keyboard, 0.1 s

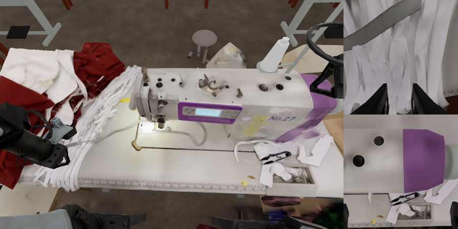R 323 238 199, 3 89 46, 100 -1 -4, 98. L -375 513 134, 1 100 -2, 97 -2 -26, 25. Camera 552, -2 86 51, 100 3 0

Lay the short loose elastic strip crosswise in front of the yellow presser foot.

L> f2 x5
